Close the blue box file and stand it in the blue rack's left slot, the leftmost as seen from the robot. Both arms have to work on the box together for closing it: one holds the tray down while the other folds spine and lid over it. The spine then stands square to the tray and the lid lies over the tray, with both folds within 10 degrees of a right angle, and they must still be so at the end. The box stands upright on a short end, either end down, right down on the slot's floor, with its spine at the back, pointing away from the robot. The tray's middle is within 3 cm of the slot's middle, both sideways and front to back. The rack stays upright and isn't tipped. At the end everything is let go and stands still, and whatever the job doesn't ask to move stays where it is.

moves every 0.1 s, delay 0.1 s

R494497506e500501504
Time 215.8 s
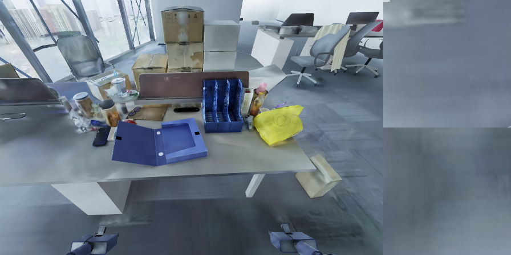C542 R608729307501586551600499501083e611646187 L396731305501587549600499500082e391645184 E500542

R479488522501500503500e497505517 L496500500
R460475542502498505500e495508534 L496500500
R445462557503498506500e494509549
R435447568504497506500e494507562
R432434570505496504500e493503571
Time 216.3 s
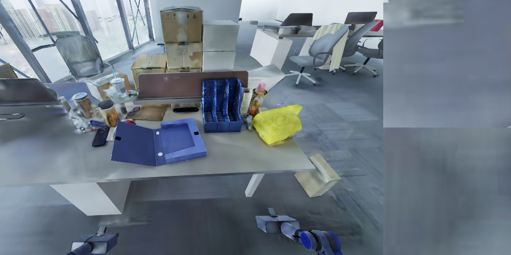C542 R590718326494585553600505504083e610648202 L396731305501587549600499500082e391645184 E500542

R434424567506497502500e493497575
R442420559506498500500e493491574
R452419551507499498500e494485571
R461424542508500497500e495481563
R471434531507501496500e496481553
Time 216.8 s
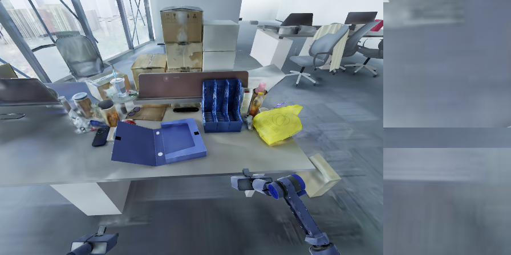C542 R560679356492579561600504508083e608645237 L396731305501587549600499500082e391645184 E500542

R479447522506501497500e496483541
R488469513504501499500e497490522
R494487505e497496509
R497496501
R498498501
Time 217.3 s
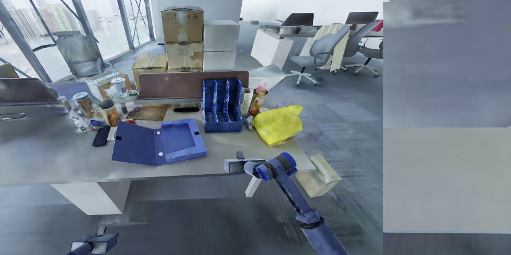C542 R553661364497574567600499506083e607639253 L396731305501587549600499500082e391645184 E500542

R498499501
R498499501
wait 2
L500500501e500500500
L501497503501500502500e498500501
L501494507502500503500e497500502
L502491510503500505500e495500503
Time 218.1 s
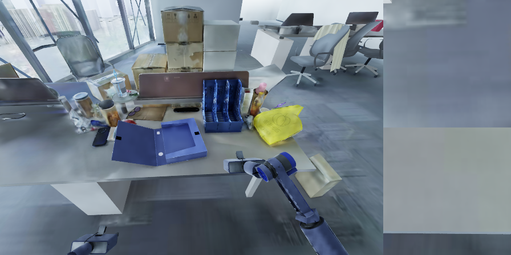C542 R553660364497574567600499506083e607639253 L396730305500587550600500500082e391645184 E500542

L504487514505499506500e494500504
L506483516506500506500e493500505
L508478519508500507500e491500506
L512474521510500508500e490500507
L518471522512501507500e490500507
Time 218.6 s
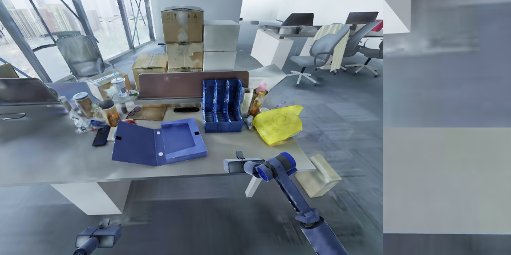C542 R553660364497574567600499506083e607639253 L400721314490580560599511503082e387645187 E500542

L523467521513502506500e490499507
L528465519514503505500e490499507
L535462517517504503500e489499508
L541460514518505502500e489499508
L545459509517507501500e490499508
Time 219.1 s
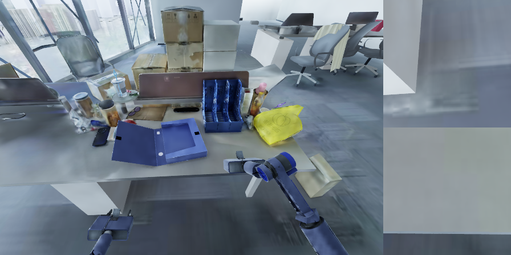C542 R553660364497574567600499506083e607639253 L418700325488556582598517502082e381644191 E500542

L550459503517508498500e490499507
L553461497517509496500e490498507
L553464491516510495500e491498506
L553466485515511494500e491498506
L551470481513511494500e492498505
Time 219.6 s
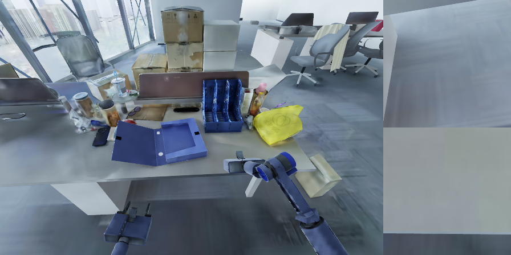C542 R553660364497574567600499506083e607639253 L443681322505532595599510492082e377644194 E500542

L546474479511511494500e494499504
L542477477510511494500e494499504
L535482477508509494500e495499504
L528486480506508495500e496499503
L520490485504506497500e497499502
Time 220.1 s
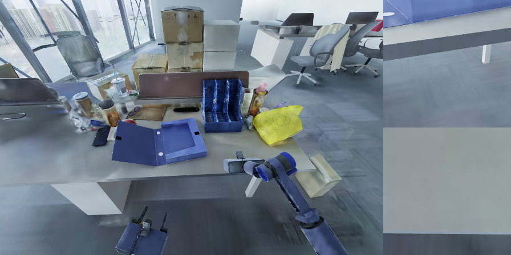C542 R553660364497574567600499506083e607639253 L466669311525512596597501474082e374643197 E500542

L511495492502503499500e499500501
L504498497e500500501
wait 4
B505501502
B510502505
B515503508
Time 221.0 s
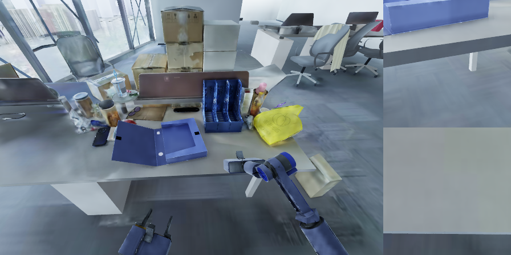C542 R553660365497574567600499506083e607639254 L470666308530509595595500470082e373643198 E500542

B518504508
B519505510
B519505511
B519505511
B519504511
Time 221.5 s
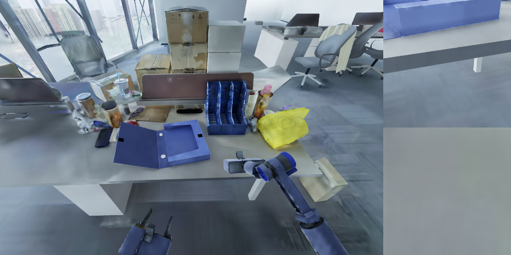C542 R553660366497574567600499506083e608638255 L470666310530509595596500470082e374643199 E500542

B519504511
B519504511
B519505511
B519505511
B519505511
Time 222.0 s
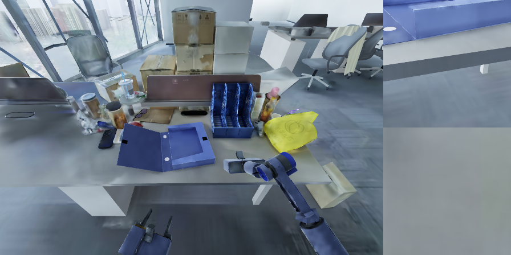C541 R554660366497574567600499505083e607639255 L470666310530509595595500470082e373643200 E500542

B519505511
B519505510
B519504510
B519504511
B520504511
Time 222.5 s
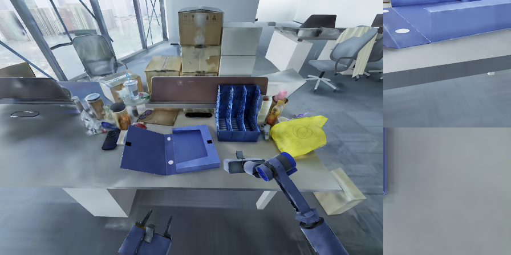C542 R554659363496574567600499507083e610637252 L472665305528509595596500471082e377641193 E500542

B520505511
B520505511
B519505511
B519505511
B519504511
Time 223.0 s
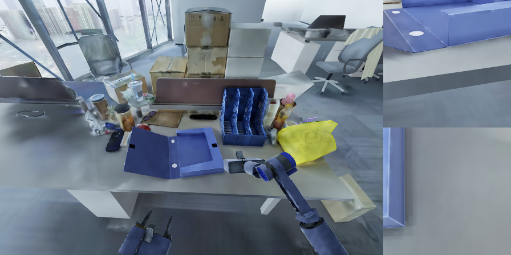C542 R551660367496574567600499506083e606638256 L468666310529509595596500470082e372642199 E500542

B519504511
B519504511
B519505511
B519505511
B520505511
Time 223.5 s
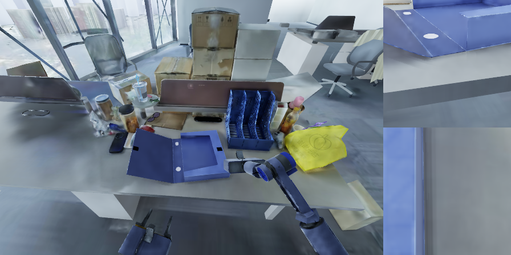C542 R552658367496574567600499506083e607637256 L469664310529509595596500471082e373641199 E500542

B520505511
B520504511
B519504511
B519504511
B519504511
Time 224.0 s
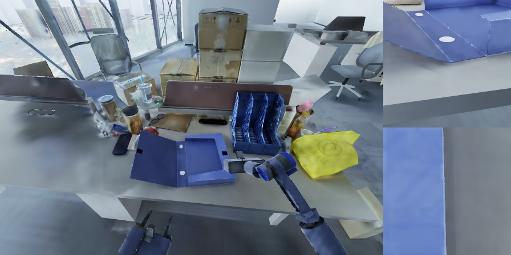C542 R551662363497574567600499505083e604641251 L467669308531509595595500469082e369645198 E500542

B514504508
B510503504
B505502502
hold
hold
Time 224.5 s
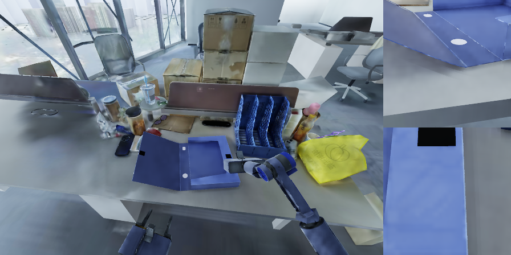C541 R555658365497574567600499506083e608636253 L471664308530509595595500470082e374641198 E500542

hold
R499501500 L500502500500500500460
R499503500 L500503501500500500460
R497506500 L500506502500500500460
R496509500 L500508502500500500460
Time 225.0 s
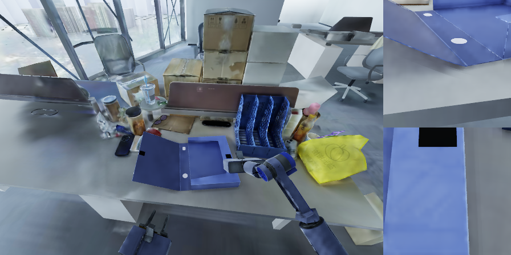C541 R554658365497574567600499506083e608636253 L471665309530509595595499470046e374641199 E500542

R495511500 L500510503500500500461
R495511500 L500511503500500500476
R495511500499499500500 L500510503500500500493
R495511501 L500511503
R498507501 L500506502
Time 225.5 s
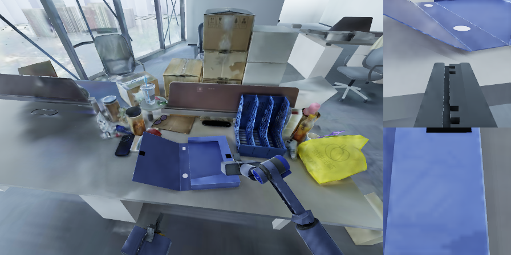C541 R552664366496575567600500506083e607637252 L471672310530509595595499470000e375641201 E500542

R499506501 L500505502
R499508501 L500508502
R499507501 L500507502
R499507501 L500506502
R499507501 L500506501
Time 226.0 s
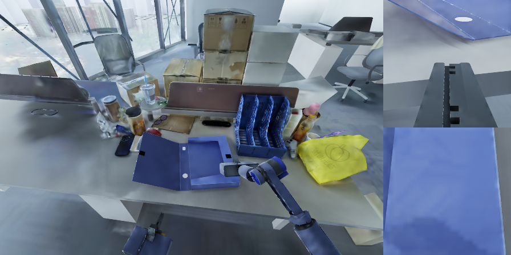C541 R551668366496575566600499506083e606637252 L471675311530509595595499470000e375642203 E500542

R499507501 L500506501
R500505501 L500504501
R500505501 L500504501
R500506501 L500505502
R500505501 L500505502
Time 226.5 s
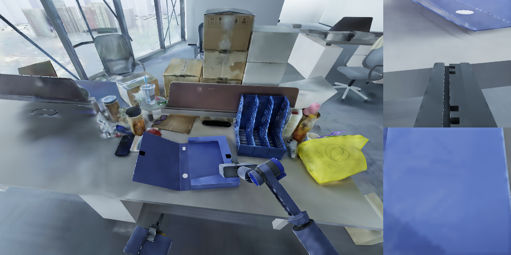C541 R551670367496575566600499506083e606637251 L471678312530509595595499470000e376642204 E500542

R500505501 L500504501
R500505500 L500503500
R499503500 L500502500
R499502500 L500502501
R500503500 L500503501
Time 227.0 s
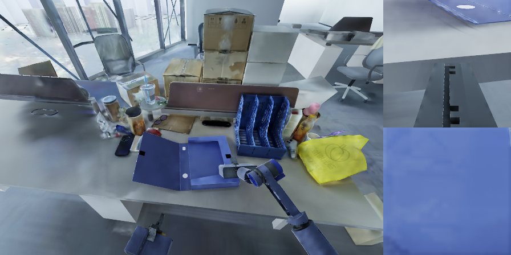C541 R551672367496575566600499506083e606638251 L471679312530509595595500470000e376642205 E500542

R500503501 L500502501
R500503501 L500502501
R500503500 L500502500
R499503500 L500502500
R499503500 L500502501
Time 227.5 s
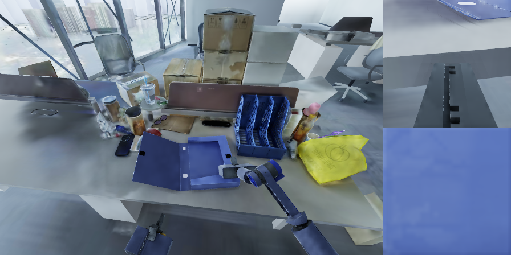C541 R551673367496575566600499506083e606638251 L471680313530509595595500470000e376642206 E500542

R500503500 L501502501
R500502500 L501502500
R500502500 L500502500
R500503500 L500502500
R500503501 L500502501
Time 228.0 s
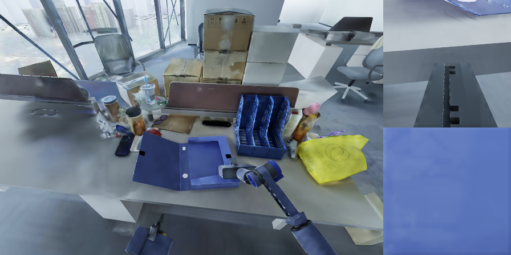C541 R551674368496575566600500506083e606638251 L471682313530509595595500470000e377642207 E500542

R500503501 L500502501
R500502500
R500501500500500500460
R499501500500500500460
R499501500500500500460
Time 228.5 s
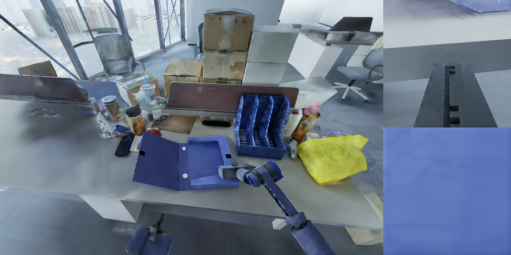C541 R551675368496575566600499506062e606638251 L471682313530509595595500470000e377642207 E500542

R500500500500500500460
R500500500500500500460
R499501500500500500460
R500500498 L500502501
R500500496 L500503503
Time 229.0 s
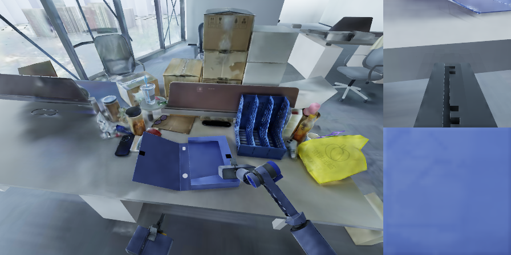C541 R551675368496575567600499506054e606638251 L471682313530509595595500470000e377642207 E500542

R499501491 L500505505
R498500487 L501506507
R498500486 L501507507
R499501490 L500505505
R499501489500501500490 L500502503
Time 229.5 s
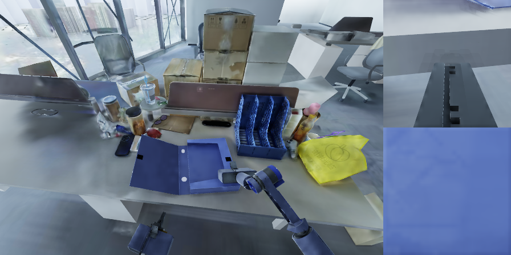C541 R550675363496575566600500506054e606639247 L471685316530509595595499470000e379643210 E500542

R499500487
R498500486500501500490 L501500501
R498501486
R498501486500502500490 L500500501
R498500486 L500500501
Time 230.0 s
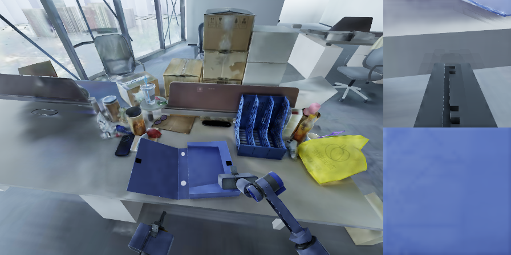C541 R549675356498574567600499504054e606641242 L471685317530509595595500470000e379643210 E500542

R499500486 L500500502
R499501490
R499501490500501500490
R499500488500503500490
R499500486 L500500501
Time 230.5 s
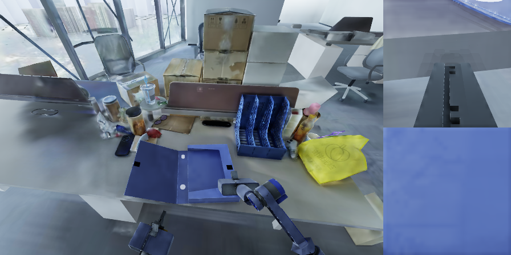C541 R549675350499574567600500502054e606643238 L471685317530509595595500470000e379643211 E500542

R498501485500502500490
R498501485 L500500501
R498501486500502500490
R499501486 L500500502
R499501490
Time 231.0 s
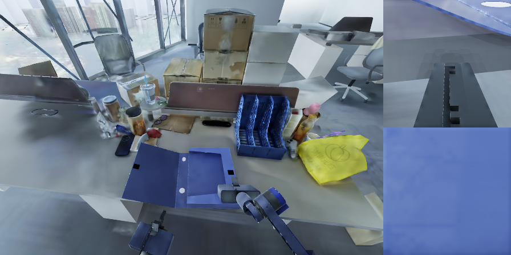C541 R548675342502574567600499498054e605644232 L471685318530509595595500470000e379643211 E500542

R499500490500502500490
R498500487
R498501485499502500490 L500500501
R499501486500502500490
R498501486500502500490 L500500501
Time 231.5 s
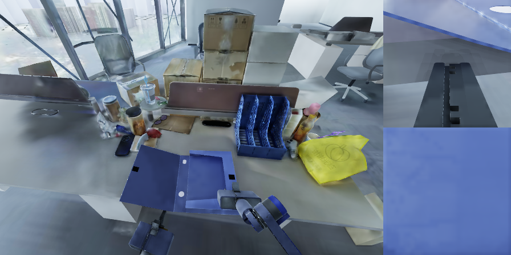C541 R548675336504574567600499495054e604645227 L471685318530509595595500470000e379643211 E500542

R498500486500502500490 L500500501
R498500486500502500490 L500501501
R499501490
R499501491499501500490 L500500501
R499500489500502500490
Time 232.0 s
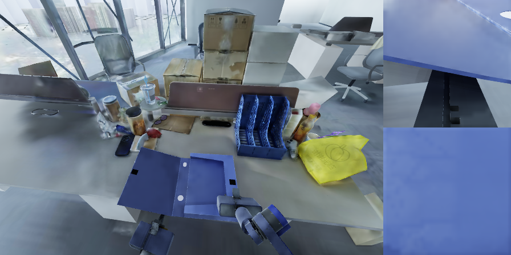C541 R547675330506574567600499491054e602646222 L471685319530509595595500470000e379643211 E500542

R498500488 L501497501
R498501488500502499490 L501495501
R500501494 L501491500499501500500
R499500498 L502487500498502500500
R499500499 L502486500498502500500
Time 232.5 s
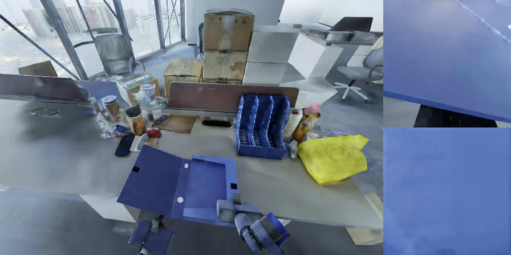C541 R547675325509574567599499487054e601646219 L471682319531510595595499469000e378643211 E500542

L502487499498502501500
R500500499 L503487500
L502487500498502500500
R500500499 L502486499498502500500
L501491500
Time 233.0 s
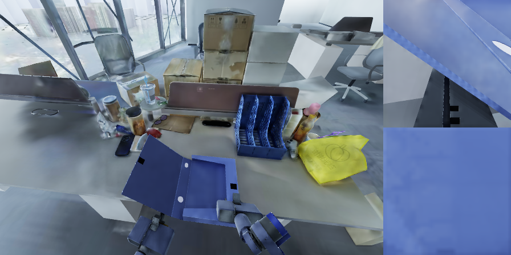C541 R546675325509574567599499488054e601646218 L473674319535514593594499465000e376642208 E500542

L503492500498501500500
L505489499498502501500
L506487499498502500500
L505489500
L506490499498502500500
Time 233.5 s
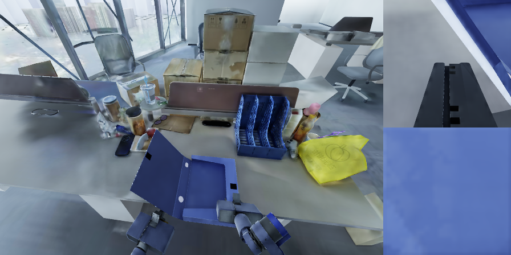C541 R546675325509574567599499488054e601646218 L475669319536516592593499463000e376642206 E500542

L508490499498502501500
L509489499498502500500
L510489499498502500500
L510489499498502500500
L507492499
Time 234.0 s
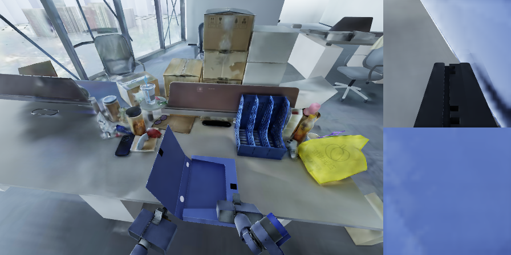C541 R546675325509574567599499488054e601646218 L479663319539520590592500460000e378643205 E500542

L508494499499501500500
L510493498498502501500
L512491498
L510493499499501500500
L511495499499502501500
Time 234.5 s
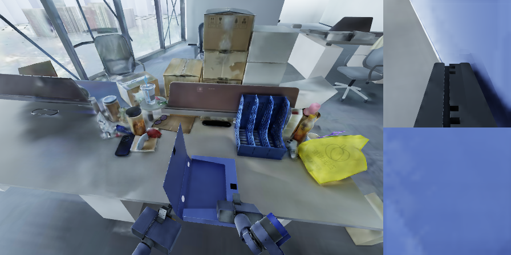C541 R546675325509574567599499488054e601646218 L483660318541523588591500458000e381643205 E500542

L512495499498502501500
L514495498498502500500
L514494498498502500500
L514494499
L510496499499501500500
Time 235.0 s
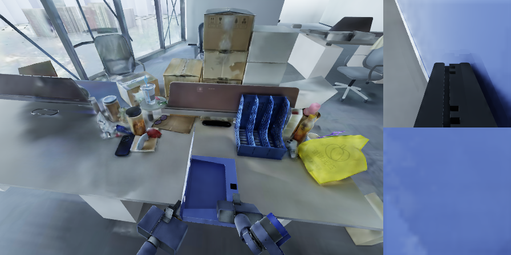C541 R546675324509574567599499488054e601646218 L491657317544526586589500455000e385644207 E500542

L510497499499502501500
L513498499498503501500
L515498499498503500500
L514497499498503500500
L514497499498503501500
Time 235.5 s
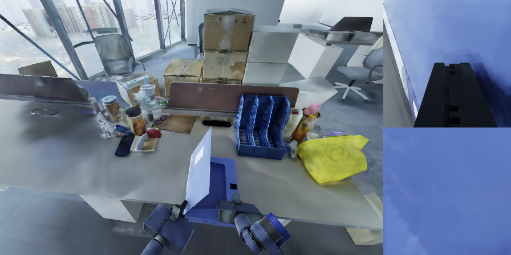C541 R546675324509574567599499488054e601646218 L497656316547530583587500451000e388645211 E500542

L511498500
R500501500500500501529 L508498500499502500500
R500501500500500501529 L507497500498502501500
R500500499500500500523 L504496501
R500500499500500500506 L500495502
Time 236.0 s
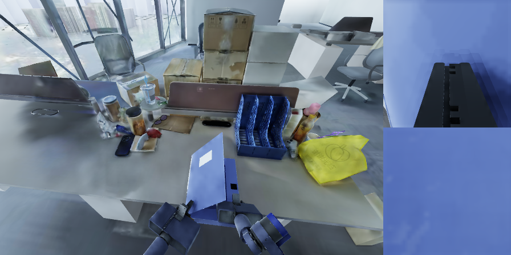C541 R546675324508574567599500488081e601646218 L502654316550532580585499447000e390645215 E500542

R499498498 L498495502
R499496497 L497495502500501500500
R499493494 L498496502499502501500
R499491492 L499497503499503501500
R499490491 L501497504498504501500
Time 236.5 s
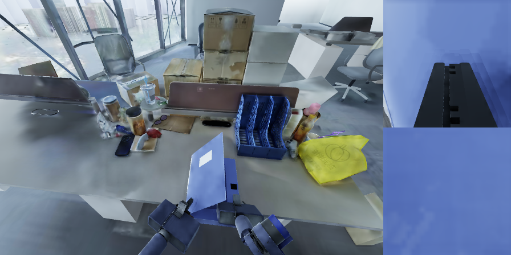C541 R546673322508574567599500488081e601646217 L501652317552533579584499445000e388644219 E500542

R499490491 L501498504498505502500
R499490491 L502497504498505502500
R498490491 L501498503498505502500
R498489491 L501497504498505502500
R499492493 L501498503498503502500
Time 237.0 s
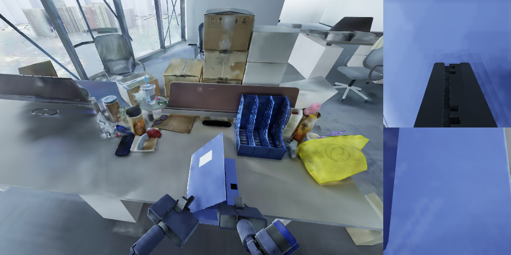C541 R545667317508574567599500488081e600646215 L502650318558538572578500437000e384643228 E500542

R500493492502497497500 L501498503498503502500
R500493489504495494500 L502498503498505502500
R500493488505495493500 L501497504498505502500
R500494490504496494500 L501498503498504502500
R499495491504494493500 L501498504498504502500
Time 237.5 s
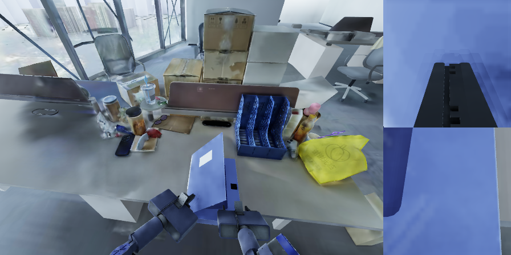C541 R544663312510569572600491495081e603646213 L503650319562543566573500432000e380640237 E500542

R499494490506492491500 L501497504498504502500
R500494488507492491500 L501497504498504502500
R500495488507493491500 L502498503498505502500
R500496489506492490500 L501498503498505502500
R499496488506492490500 L501497504498504502500
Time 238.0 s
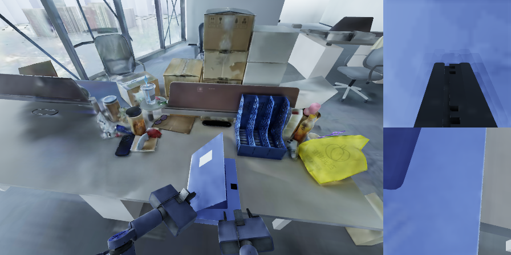C541 R544660307510558581596474507081e610645210 L504649321565548558567500426000e378636247 E500542

R498498488508492490500 L501497504498504502500
R497501489508491489500 L502498503498504502500
R496503489508490488500 L503500503499503501500
R496504489508490488500 L505501502499503501500
R496504489508490488500 L508504500
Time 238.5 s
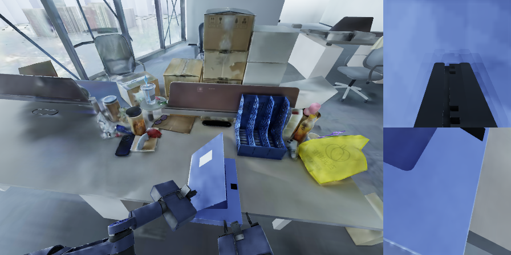C541 R542660301506544590587453517081e619644208 L505649322567552552562499421000e377632254 E500542

R495504488508490488500 L510505500
R495504488508490488500 L511506499
R495504488508490488500 L511507499
R495505490508490488500 L510508498
R495505491508490488500 L510508498
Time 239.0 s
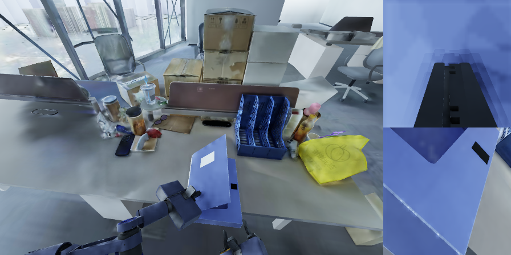C541 R540662296498531595571434523081e626642208 L510651322567553553562500421000e380632256 E500542

R495506494509490488500 L510509499
R494508497509490488500 L509509499
R493510499509490487500 L508509499
R493510500509490487500 L508510499
R493510501509489487500 L508511499
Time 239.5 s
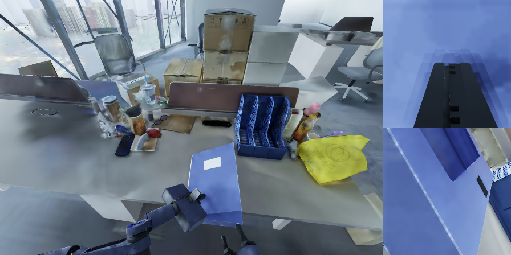C541 R536666294484515598547414521081e633640213 L515657322567553553562500421000e385634254 E500542

R493510501509489487500 L507511499
R493510500509490487500 L506511499
R493510500509489487500 L506511499
R493510501509489487500 L505512499
R493510501509490487500 L504512499
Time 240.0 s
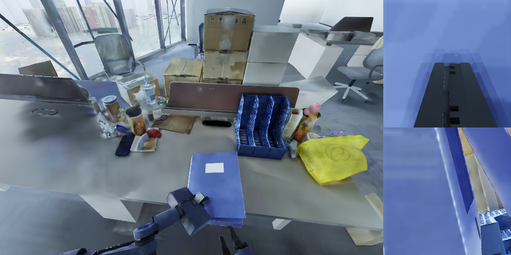C541 R532671294466505594520403512081e637638219 L518662321567553553562500421000e387635252 E500542

R493510500509490488500 L503511499
R493510500509490488500 L503511500
R496507500506492491500 L502507500
R497505500504495494500 L501503500
R499503500502498497500 L500498500
